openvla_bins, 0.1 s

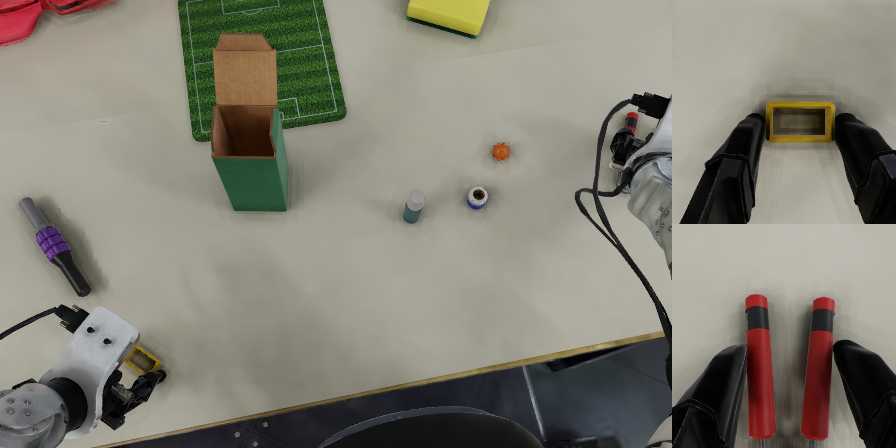R 375 -97 738, 31 -43 85, 92 37 -15, 50. L -213 151 649, 29 -11 95, 84 50 -20, 36. Camera 672, 0 -35 -94

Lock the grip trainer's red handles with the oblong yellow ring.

128 128 128 129 128 128 21 128 128 128 128 128 128 0
